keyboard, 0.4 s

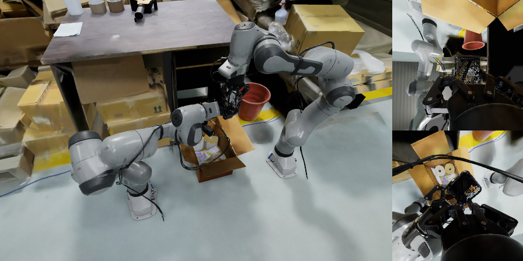R 173 633 733, 1 100 0, 100 -1 -8, 29. L 163 700 756, 71 37 60, -65 0 76, 75. Camera 1195, 0 76 65, 100 0 0

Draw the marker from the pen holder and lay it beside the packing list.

R> d1 f4 x29 L> x40
